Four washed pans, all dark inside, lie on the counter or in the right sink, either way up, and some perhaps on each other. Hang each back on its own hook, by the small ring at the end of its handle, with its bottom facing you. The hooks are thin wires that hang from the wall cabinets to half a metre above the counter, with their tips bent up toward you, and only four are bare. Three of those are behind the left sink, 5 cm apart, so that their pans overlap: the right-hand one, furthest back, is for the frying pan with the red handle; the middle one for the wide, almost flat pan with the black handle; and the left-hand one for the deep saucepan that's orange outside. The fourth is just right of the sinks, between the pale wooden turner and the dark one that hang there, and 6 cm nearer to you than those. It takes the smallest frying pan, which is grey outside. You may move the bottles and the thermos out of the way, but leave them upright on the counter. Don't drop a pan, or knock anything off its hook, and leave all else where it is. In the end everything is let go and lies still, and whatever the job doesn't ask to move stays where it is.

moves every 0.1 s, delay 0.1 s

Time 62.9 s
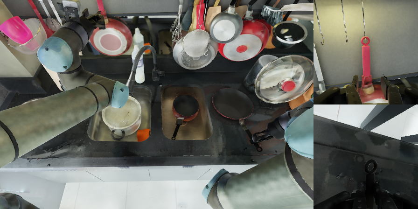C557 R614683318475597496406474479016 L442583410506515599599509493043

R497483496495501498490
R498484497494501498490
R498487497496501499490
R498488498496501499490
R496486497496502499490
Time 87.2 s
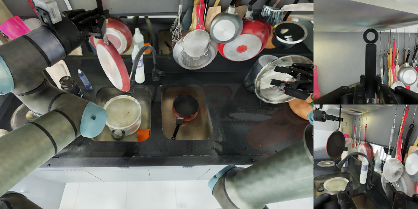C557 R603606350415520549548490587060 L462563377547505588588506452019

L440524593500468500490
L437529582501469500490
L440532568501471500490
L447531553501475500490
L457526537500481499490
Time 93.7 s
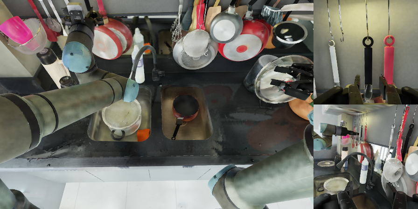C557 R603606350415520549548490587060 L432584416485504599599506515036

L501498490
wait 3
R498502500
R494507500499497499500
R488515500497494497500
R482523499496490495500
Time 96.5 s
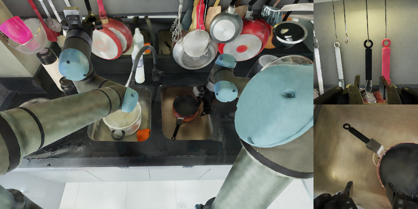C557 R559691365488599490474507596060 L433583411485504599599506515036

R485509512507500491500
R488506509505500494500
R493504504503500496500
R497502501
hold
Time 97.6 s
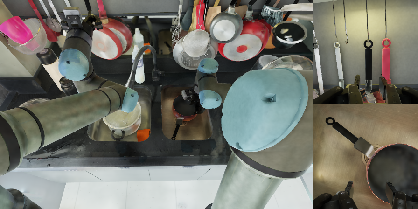C557 R554695369500600499474501597051 L433583411485504599599506515036

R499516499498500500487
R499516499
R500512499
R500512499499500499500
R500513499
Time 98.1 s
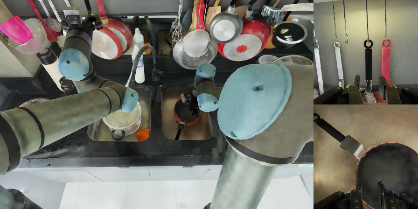C557 R554702369500600497474503597030 L433583411485504599599506515036

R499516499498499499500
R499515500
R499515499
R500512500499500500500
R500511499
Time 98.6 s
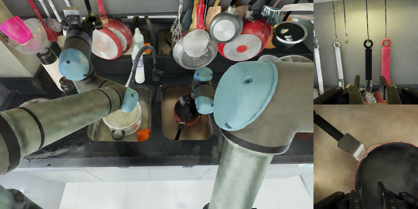C557 R553709368501600495473505596030 L433583411485504599599506515036

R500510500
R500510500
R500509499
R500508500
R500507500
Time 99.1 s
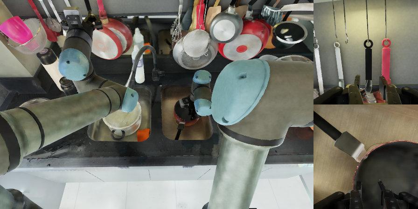C557 R553713368501600494473506596030 L433583411485504599599506515036

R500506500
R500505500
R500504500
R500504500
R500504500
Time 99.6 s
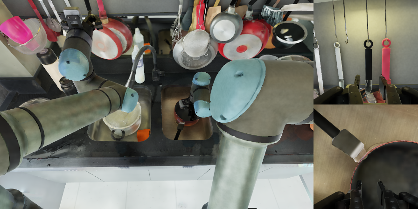C557 R553716368501600494473506596030 L433583411485504599599506515036

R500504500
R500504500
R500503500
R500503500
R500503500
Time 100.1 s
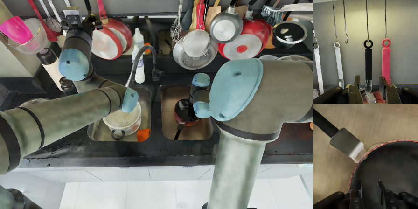C557 R553718368501600494473506596030 L433583411485504599599506515036

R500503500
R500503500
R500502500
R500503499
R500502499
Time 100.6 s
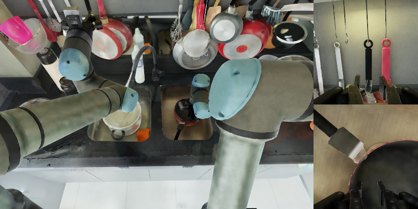C557 R553719368501600494473506596030 L433583411485504599599506515036

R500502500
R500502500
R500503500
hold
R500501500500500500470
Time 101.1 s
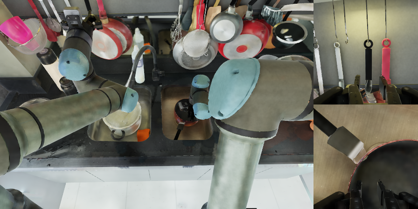C557 R553720367501600494473506596030 L433583411485504599599506515036

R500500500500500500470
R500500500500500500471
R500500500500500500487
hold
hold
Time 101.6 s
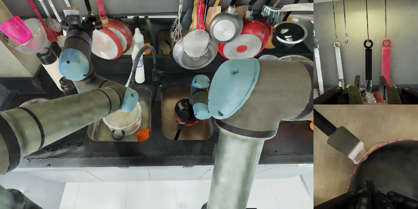C557 R553720367501600494473506596000 L433583411485504599599506515036

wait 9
R500494500
R500488500
R500483501
R500482501
R500482501
R500484501
R501486497501501500532
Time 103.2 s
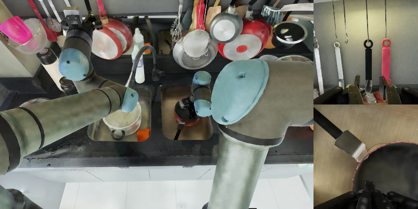C557 R553713367501600494473506596000 L433583411485504599599506515036

R502487494501501500532
R503486491500501500530
R503489493500501500518
R503495490500502500505
R504500488
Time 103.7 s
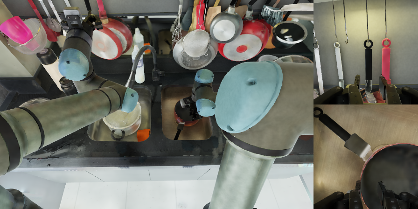C557 R554708364501600494475506597032 L433583411485504599599506515036

R505502487500503500500
R504501491
R502504496
R501507500
R500510500
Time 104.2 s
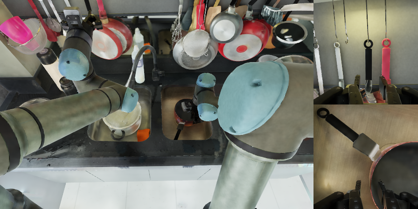C557 R555710360501600494477506597032 L433583411485504599599506515036

R500510500
R500509500
R500508500
R501507500
R501506499
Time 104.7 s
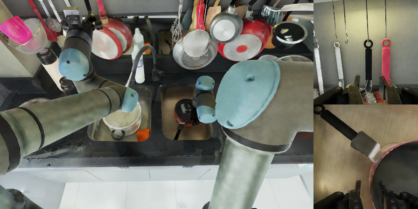C557 R555714360501600494478506597032 L433583411485504599599506515036

R500505500
R500505500
R500505500
R500504501
R500504500
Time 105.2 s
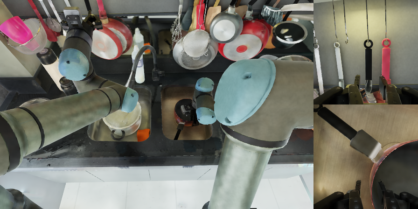C557 R555716359501600494478506597032 L433583411485504599599506515036

R500503500
R500503500
R500503500
R500503500
R500502500
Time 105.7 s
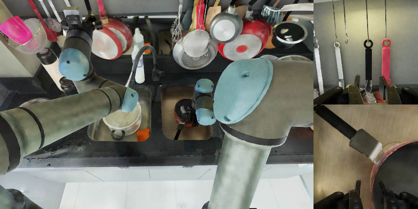C557 R555718359501600494478506597032 L433583411485504599599506515036

R500502500
R501503500
R501503500
R500503500
R500503500
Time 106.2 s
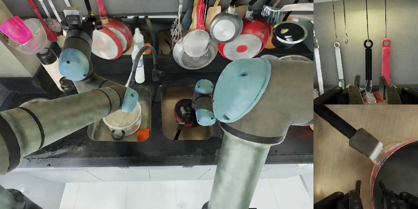C557 R555719359501600494478506597032 L433583411485504599599506515036

R500503500
R500502500
hold
hold
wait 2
R500500500500500500477
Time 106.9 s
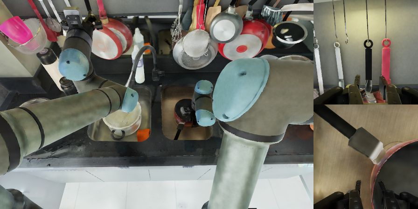C557 R555720359501600494478506597032 L433583411485504599599506515036

R500500500500500500477
R500500500500500500479
R500500500500500500494
hold
hold
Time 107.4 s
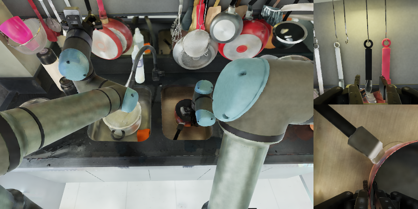C557 R555720359501600494478506597009 L433583411485504599599506515036

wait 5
R500500500500500500491
R500500500500500500491
R500500500500500500492
R500500500500500500495
R500500500500500500495
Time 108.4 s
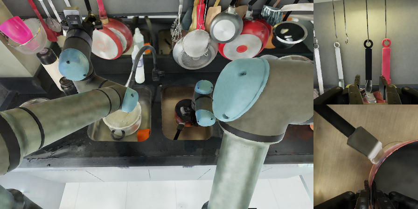C557 R555720359501600494478506597005 L433583411485504599599506515036

R500500500500500500495
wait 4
R500495502
R499490503
R498486506
R496485509
R496484510
R495484510
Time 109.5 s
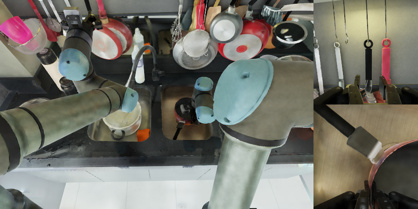C557 R555716361501600493478507597005 L433583411485504599599506515036

R495484510
R495484510
R497489507
R499494504
R500498503
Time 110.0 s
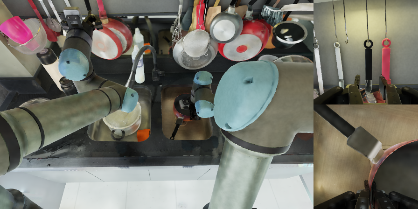C557 R553711363501600493478507597005 L433583411485504599599506515036

R500498503
R500498502
R499499502
R499499502
R500499501
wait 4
R499499500
R498497500499500502495
R496494500496499504495
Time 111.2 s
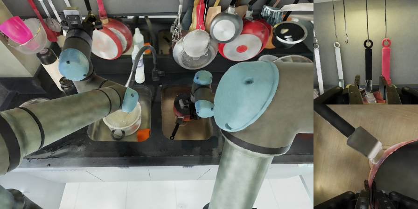C557 R553710364501600494478506597005 L433583411485504599599506515036

R495490500494499506495
R493486500493500507495
R491481498492500509495
R490476498490500511495
R489470497489500513495
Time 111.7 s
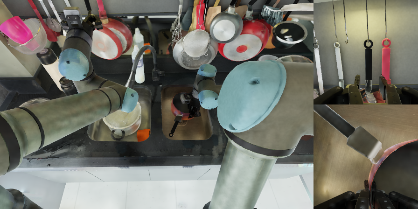C557 R549703363488598482475515596005 L433583411485504599599506515036

R488464497489501514495
R486457497489502515495
R486452497489503516495
R486447497489504517495
R486442496490505517495
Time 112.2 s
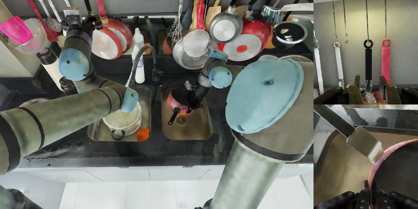C557 R543686361466588467474525593005 L433583411485504599599506515036

R486438497490505516495
R487436497490506516495
R488435498491506516495
R489435498492507515495
R489437500493507514495
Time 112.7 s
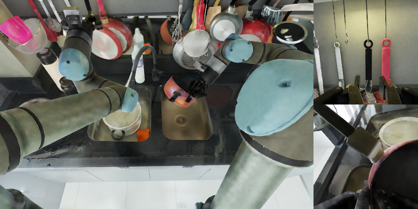C557 R537657360442570458474533591005 L433583411485504599599506515036

R491441500493507512495
R493447501494507511495
R494454500495506509495
R495462501497505508495
R497471501498504506495
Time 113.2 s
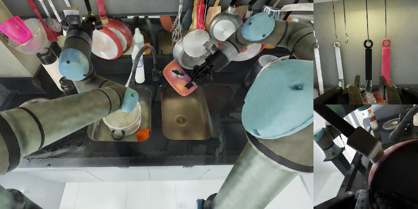C557 R533630360425553459478538590005 L433583411485504599599506515036

R499483501499503503495
R500493500
R500498500
hold
hold
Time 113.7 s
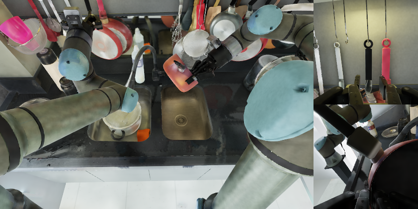C557 R532626360423550461479538590005 L433583411485504599599506515036

hold
R499498499497501501495
R497493497492503504495
R494488495484506507495
R493482495477509509495
R493478498473511509495
R494475502472511509495
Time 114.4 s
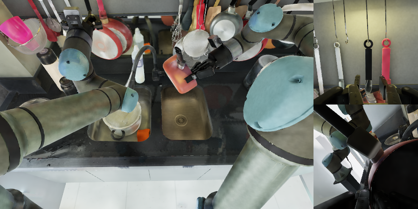C557 R530621358416534458482555582005 L433583411485504599599506515036

R496477505474510509495
R498481506478509507495
R499488505486506504495
R500495503493503502495
hold
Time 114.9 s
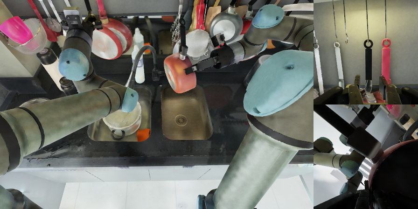C557 R529611360408511463485578561005 L433583411485504599599506515036

hold
hold
hold
L510501499500503499500
L539504495502512497500
L579508484504524495500
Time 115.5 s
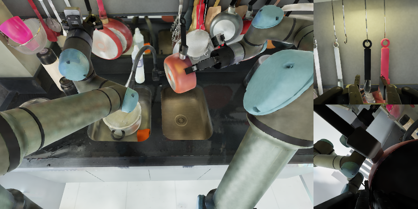C557 R529612360408510463485578560005 L435584410488504599599505512036

L614511469506534493500
L632512449507541492500
L635510430507544492500
L624509415506544493500
L604508412505539494500
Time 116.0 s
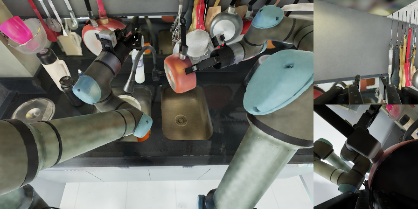C557 R529612360408510463485578560005 L488587389544492589589496455036

L577506421504532495500
L546504446503520497500
L519503476501509499500
L504502495
hold
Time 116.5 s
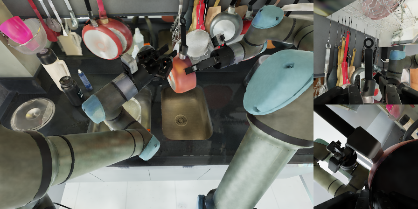C557 R529612360408510463485578560005 L515589363573485566566494425036

hold
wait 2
L504499504
L509498508
L512497511
L512498511
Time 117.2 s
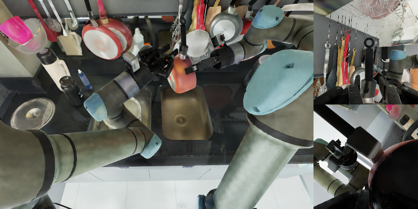C557 R529612360408510463485578560005 L517588366573485566566494425036

L511498510
L511498509
L510498507
L509498507
L508499506
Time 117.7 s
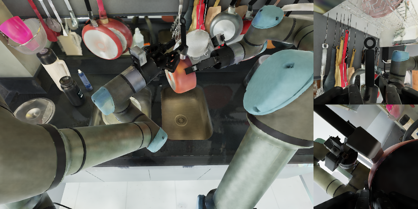C557 R529612360408510463485578560005 L521587369573485566566494425036

L506499505
L505500504
L505500504
L506500504
L505500504
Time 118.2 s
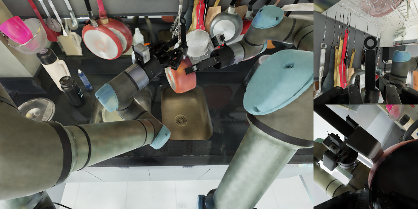C557 R529612360408510463485578560005 L524587372573485566566494425036

L505500504
L504500504
L504500503
L504500503
L503500502
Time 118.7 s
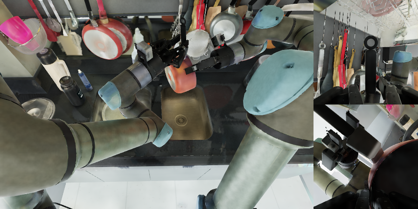C557 R529612360408510463485578560005 L525586373573485566566494425036

L503500502
L503500502
L503500502
L503500502
L503500502
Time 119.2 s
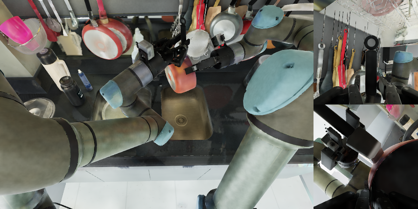C557 R529612360408510463485578560005 L526586374573485566566494425036

L503500502
L503501501
L503501501
L503500502
L503500502
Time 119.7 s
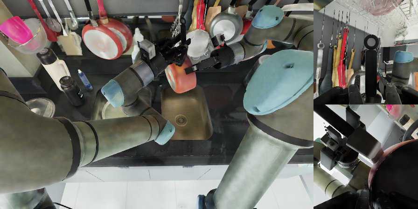C557 R529612360408510463485578560005 L527586375573485566566494425036

L503500502
L502501501
L502500501499500500464
L501501500499500500464
L501500500500500500467
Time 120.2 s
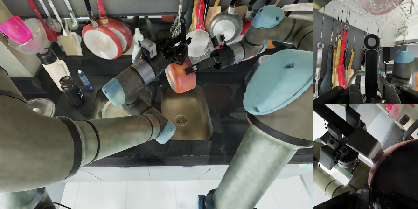C557 R529612360408510463485578560005 L528586375573485566566494425028

L500499500500500500479
L500499500500500500479
L500499500500500500479
hold
hold
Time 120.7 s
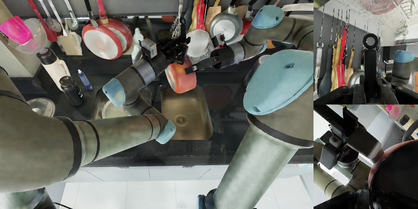C557 R529612360408510463485578560005 L528586375573486566566494425021

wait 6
R500500499500500500535
R500500499500500500535
R500500500500500500535
R499499500500500500523
R499499500500500500510
